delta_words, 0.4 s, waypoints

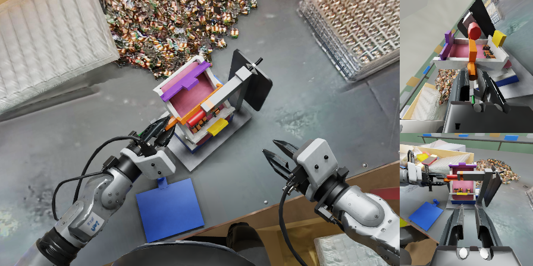R 125 539 131, -62 40 67, 73 0 68, 19. L -61 599 195, 59 18 78, 48 70 -53, 16. Camera 718, 0 96 28, 100 0 0

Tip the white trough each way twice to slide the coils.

R right 0 tipaway 0 open 1 L right 4 down 5 near 5 tipnear 7 tipright 7 close 16
